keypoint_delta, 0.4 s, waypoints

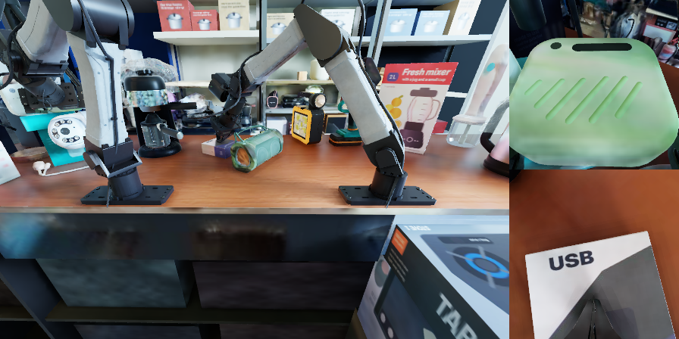R -136 228 732, -44 83 35, 67 4 74, 0. L -596 94 658, -42 49 77, 87 -3 50, 97. Camera 279, 0 43 90, 100 1 0

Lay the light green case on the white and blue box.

R554505550518510498518508498 L495491504463498481531493521
